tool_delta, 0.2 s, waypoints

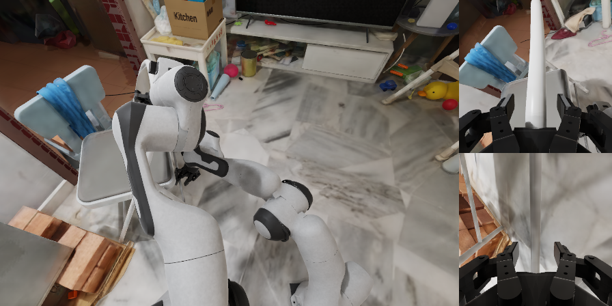R -295 991 533, -57 75 -34, 72 65 24, 47. L -264 460 536, -55 61 57, 83 50 26, 55. Camera 1193, -4 81 58, 100 5 0

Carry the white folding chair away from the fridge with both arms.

R503499504499501501501 L503499503499500500499
